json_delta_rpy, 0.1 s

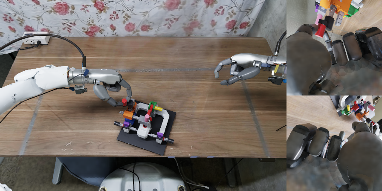R 493 -286 263, -31 66 -68, -95 -21 23, 26, tips -51 -136 238, -49 -170 238, -18 -133 140, 0 -134 138, 15 -145 126. L 429 65 213, -49 -48 -73, 69 -72 1, 15, tips -58 152 216, -59 175 217, -27 150 121, -12 153 121, 8 162 108. Camera 32 1 866, 55 -1 -84, -1 -100 0

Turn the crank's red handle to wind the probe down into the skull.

{"right": {"grip": 0.30}, "left": {"position": {"x": -2.4, "y": -2.6, "z": 0.0}, "grip": 0.00}}
